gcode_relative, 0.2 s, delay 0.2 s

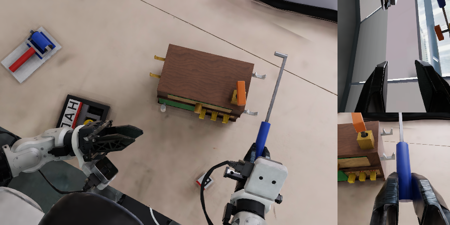R 282 -131 142, 87 20 -45, 21 -98 -4, 16. L 191 71 170, 48 -76 43, 62 -5 -78, 30. Camera 146 -27 832, 17 10 -98, 50 -87 0

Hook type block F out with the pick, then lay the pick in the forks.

T1 G91 G1 X1.5 Y3.7 Z-4.6 A-0.4 B0.5 C0.9 S0.0
